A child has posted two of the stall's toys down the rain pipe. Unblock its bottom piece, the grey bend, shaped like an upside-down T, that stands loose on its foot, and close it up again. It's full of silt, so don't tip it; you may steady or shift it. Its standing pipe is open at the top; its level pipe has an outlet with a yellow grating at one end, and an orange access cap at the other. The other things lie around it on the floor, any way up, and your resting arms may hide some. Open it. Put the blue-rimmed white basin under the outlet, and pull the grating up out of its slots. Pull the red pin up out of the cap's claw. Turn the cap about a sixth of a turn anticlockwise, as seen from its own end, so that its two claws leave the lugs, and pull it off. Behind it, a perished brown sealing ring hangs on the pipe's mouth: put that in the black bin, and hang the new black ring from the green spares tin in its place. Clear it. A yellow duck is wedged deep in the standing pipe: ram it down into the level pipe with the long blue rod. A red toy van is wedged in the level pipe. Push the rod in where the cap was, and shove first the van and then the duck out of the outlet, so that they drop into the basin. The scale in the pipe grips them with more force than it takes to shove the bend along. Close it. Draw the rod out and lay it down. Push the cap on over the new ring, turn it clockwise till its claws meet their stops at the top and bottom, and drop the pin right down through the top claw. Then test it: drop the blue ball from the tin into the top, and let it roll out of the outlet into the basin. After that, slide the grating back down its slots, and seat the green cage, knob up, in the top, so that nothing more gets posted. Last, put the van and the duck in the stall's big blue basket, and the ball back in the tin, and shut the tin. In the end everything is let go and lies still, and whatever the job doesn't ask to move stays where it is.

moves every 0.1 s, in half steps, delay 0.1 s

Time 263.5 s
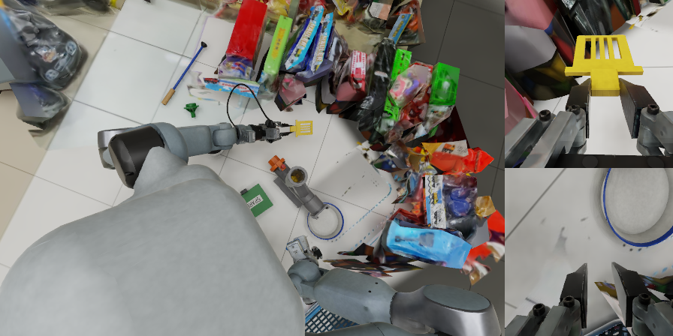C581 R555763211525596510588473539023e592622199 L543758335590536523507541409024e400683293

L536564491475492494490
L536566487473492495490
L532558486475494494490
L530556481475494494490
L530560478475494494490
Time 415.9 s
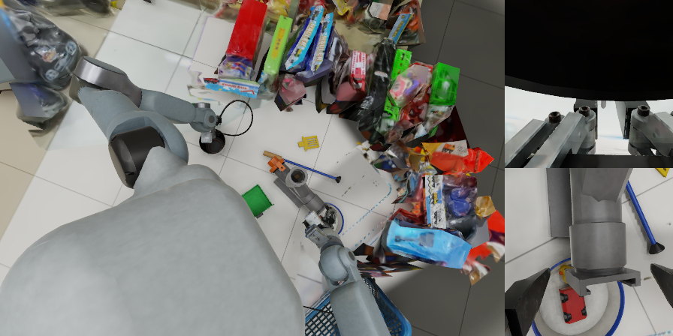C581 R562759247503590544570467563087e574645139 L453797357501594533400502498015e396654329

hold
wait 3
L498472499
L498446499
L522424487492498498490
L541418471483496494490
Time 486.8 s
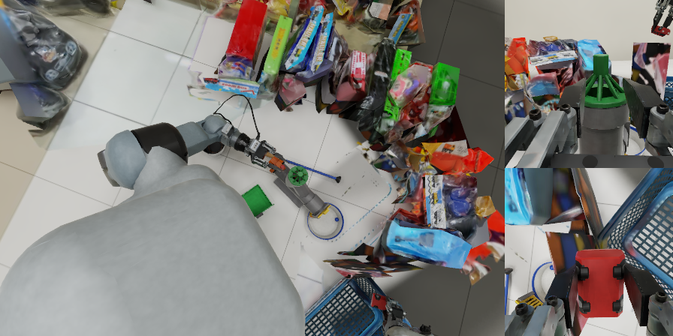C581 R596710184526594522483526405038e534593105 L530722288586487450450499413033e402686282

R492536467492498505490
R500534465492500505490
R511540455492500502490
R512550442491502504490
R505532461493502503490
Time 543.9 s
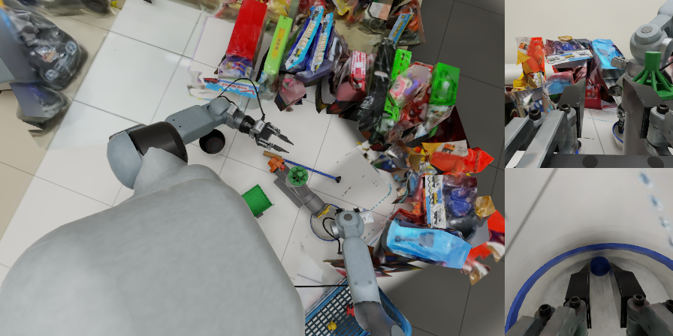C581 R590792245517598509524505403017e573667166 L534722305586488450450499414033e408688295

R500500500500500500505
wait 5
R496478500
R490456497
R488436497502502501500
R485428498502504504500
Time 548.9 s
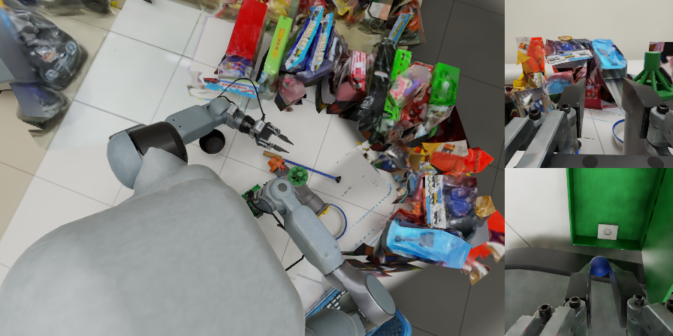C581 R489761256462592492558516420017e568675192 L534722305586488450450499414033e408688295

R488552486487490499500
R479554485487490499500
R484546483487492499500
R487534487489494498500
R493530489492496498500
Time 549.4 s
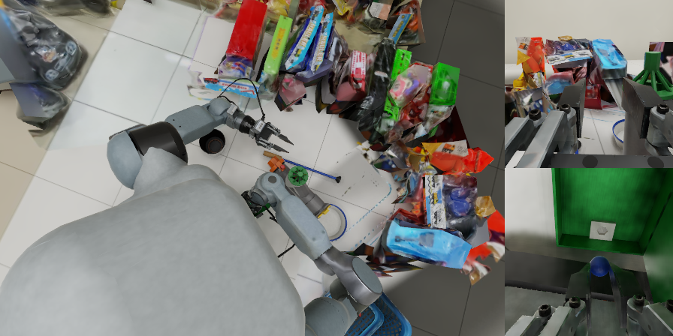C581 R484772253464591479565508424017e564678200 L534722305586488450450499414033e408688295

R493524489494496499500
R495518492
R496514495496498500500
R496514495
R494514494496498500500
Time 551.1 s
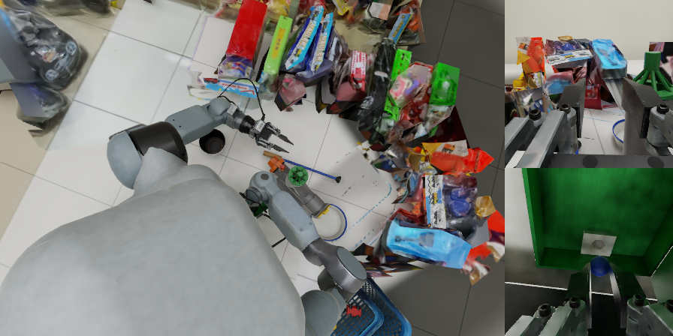C581 R482785250466590472568502427017e557683205 L534722305586488450450499414033e408688295

R497512501e485514491
R497510501
R502512501
R501514503
R498514503
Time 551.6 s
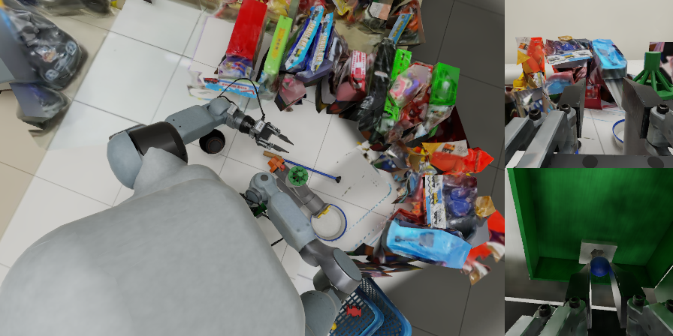C581 R482788249467590472568502427017e554685204 L534722305586488450450499414033e408688295

R499508502
hold
hold
hold
R500500500500500500514
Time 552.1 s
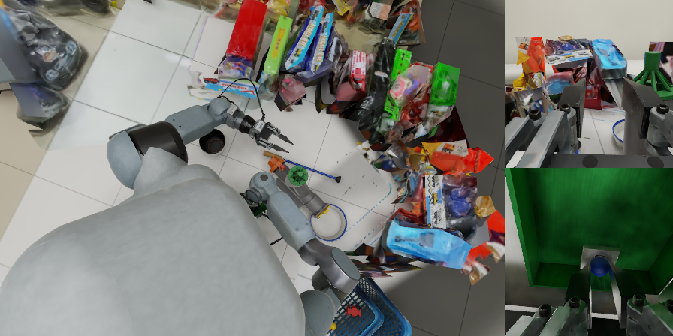C581 R482790249466590472568502427017e554685205 L534722305586488450450499414033e408688295

R500500500500500500509
R500500500500500500506
hold
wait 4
R500474500
R500446500
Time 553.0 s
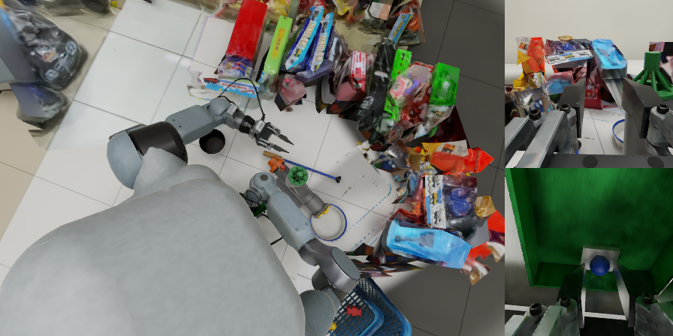C581 R482789249467590471568502427026e554685204 L534722305586488450450499414033e408688295

R504424512504502500500
R509416517509502501500
R520406529522502502500
R530398539531504502500
R534390537534506502500
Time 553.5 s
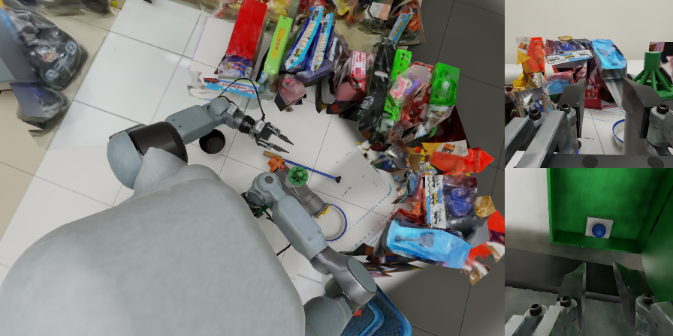C581 R485770252466592480567509426026e563679198 L534722305586488450450499414033e408688295

R531388530534506502500
R533392504528506503500
R539396482521510503500
R553436478513512498500e541442432
R563470484507510492500e532448451
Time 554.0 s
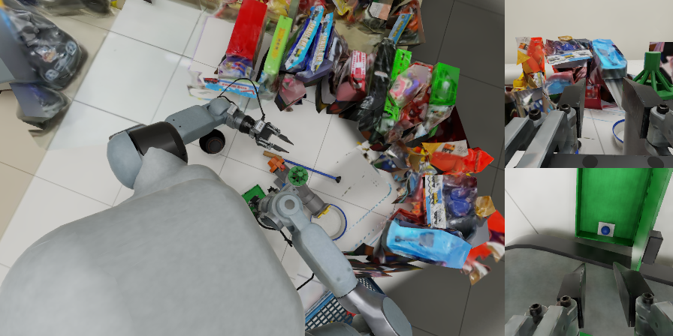C581 R495746253464593504560527425026e575668179 L534722305586488450450499414033e408688295

R573488483504510489500
R568504476501512487500
R563518470500514484500
R556524466500512484500
R530538469495510485500
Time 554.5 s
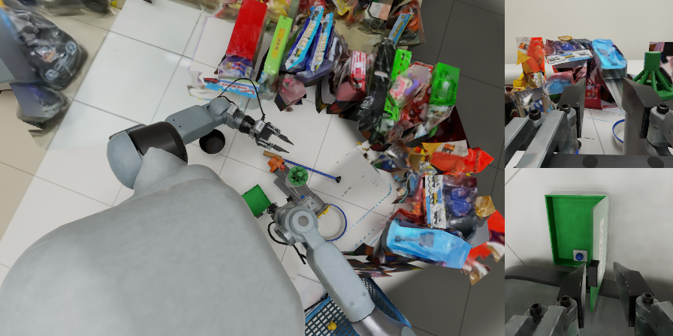C581 R512747248476597510555522420026e579660168 L534722305586488450450499414033e408688295

R509546477492510486500
R499544483491508488500
R499536486492506490500e501510533
R501524491494504494500e507498530
R504518500495504492500
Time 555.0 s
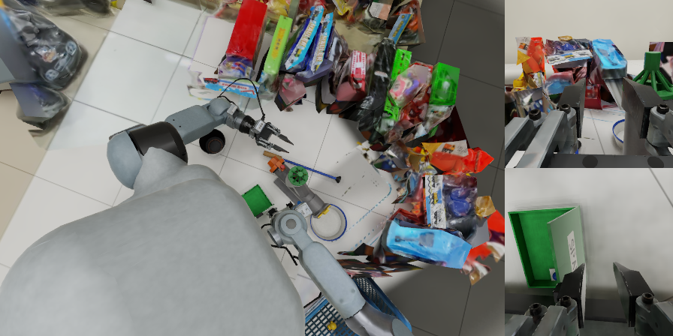C581 R514756244488599506551512415026e577663170 L534722305586488450450499414033e408688295

R504516509497504493500
R498514511499504495500
R500514507497504493500e505500538
R496512507496502495500e508496545
R503512511497502493500
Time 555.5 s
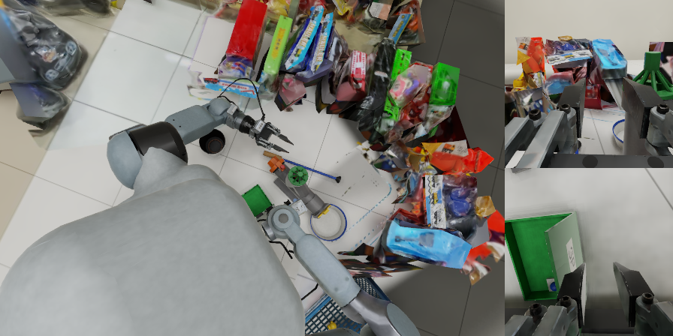C581 R514760246493600504549507413026e577664178 L534722305586488450450499414033e408688295

R504512509499502495500
R502506504
Re506492513
Re506492513
hold
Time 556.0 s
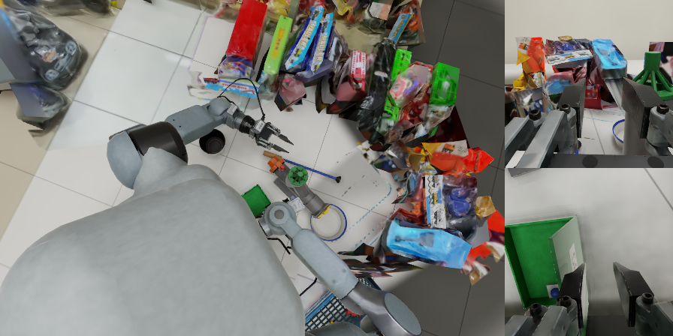C581 R514762247495600503548505412026e578664183 L534722305586488450450499414033e408688295

hold
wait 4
R486502515500500500495
R472504530500500500495
R466508538500500500490
R468512537498502499490e486510562
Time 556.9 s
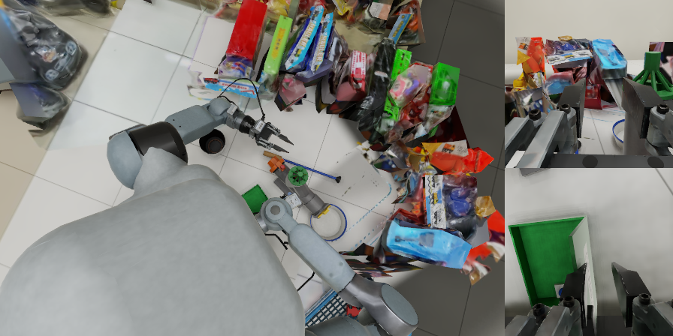C581 R511762251496600503548505413021e576666188 L534722305586488450450499414033e408688295

R468524541498502499491e482512564
R475534546500498500493
R472544546500500500494
R469546544500502500495
R478532529500500500495
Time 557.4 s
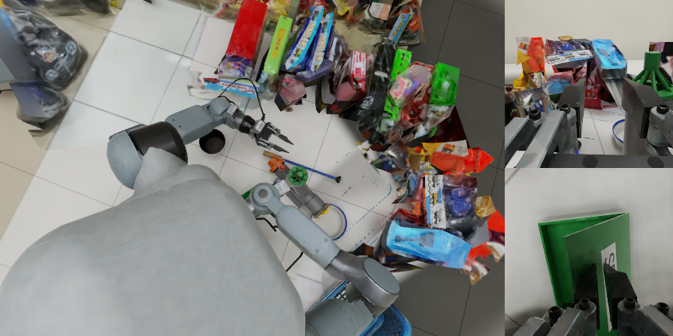C581 R503769262496600503548505412006e571671202 L534722305586488450450499414033e408688295

R484536523
R483542525
R482540522
R487536513
R490532508
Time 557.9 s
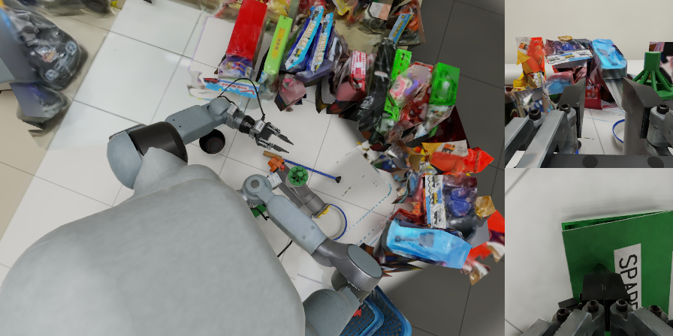C581 R498778269496600503548505412000e564676208 L534722305586488450450499414033e408688295

R491528504e475524494
R492522502e477524491
R491518499
R494516499
R495514501
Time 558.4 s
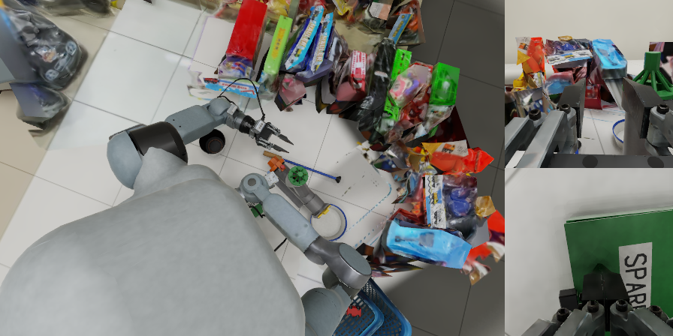C581 R496784270496600503548505412000e559680208 L534722305586488450450499414033e408688295

R493514500
R493516500e480518490
R495512497e482518487
R496506495
R500502496
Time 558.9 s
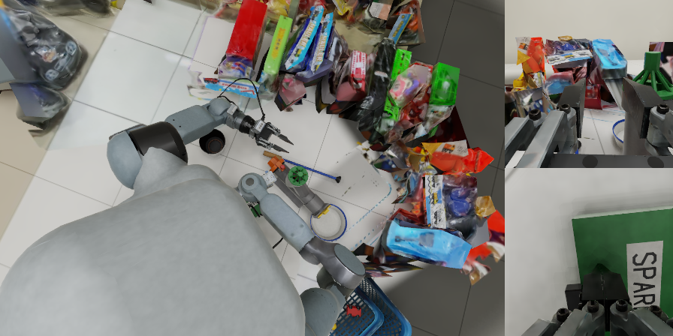C581 R495786271496600504548505413000e556682207 L534722305586488450450499414033e408688295

R500502496
R500504496
R500504496
R500502496
R500502496
R500502496
R500502496
R500502496
R502502497
R502502497
R502502497
R502482497498502499540
R502464497498502499540
R498438508502500501540
R498424511503500502532
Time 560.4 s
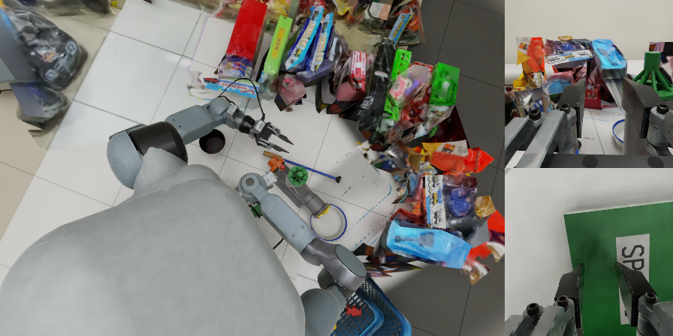C581 R495782269497600501548503412034e557682207 L534722305586488450450499414033e408688295

R499430509503500502520
R498440508502498501510
R499466506
R499486509
R499496506
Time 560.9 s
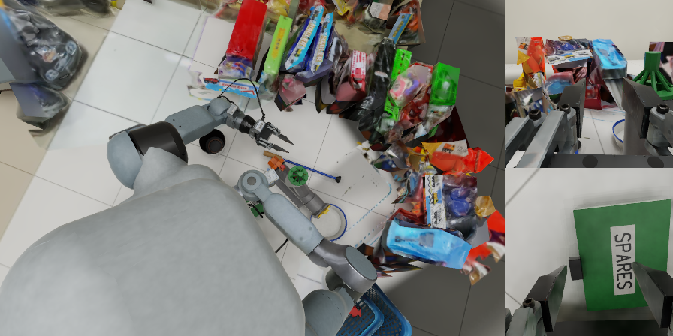C581 R495770270496600502548504412059e561678207 L534722305586488450450499414033e408688295

R500496504
R500496504
R500496504
R499496506
R499496506
R500496504
R500496504
R498498503
hold
R498498503
R498498503
R498498503
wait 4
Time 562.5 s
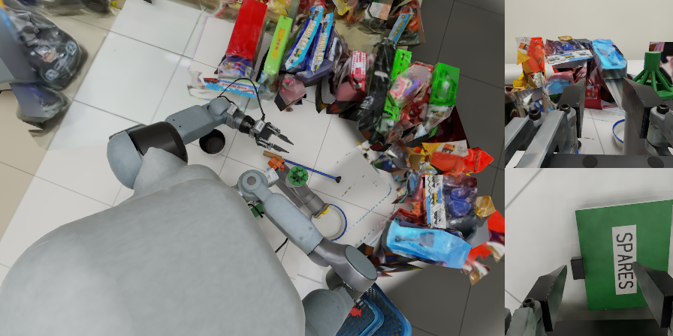C581 R495769270496600502548504412059e561678208 L534722305586488450450499414033e408688295

hold
hold
hold
hold
hold
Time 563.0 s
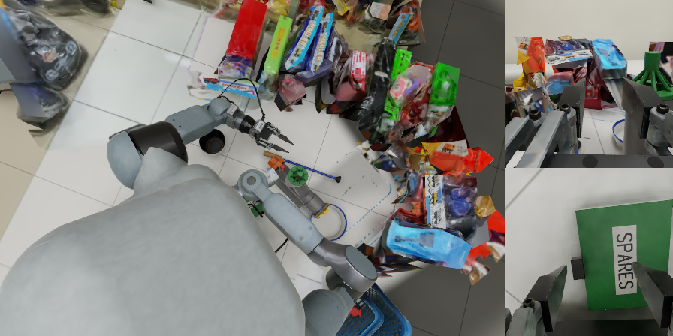C581 R495769270496600502548504412059e561678208 L534722305586488450450499414033e408688295

hold
hold
hold
hold
hold
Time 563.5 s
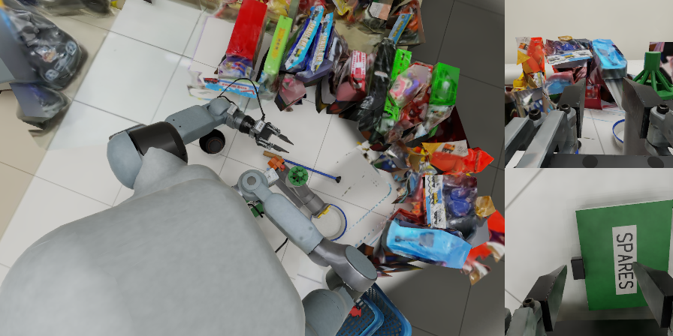C581 R495769270496600502548504412059e561678208 L534722305586488450450499414033e408688295

done
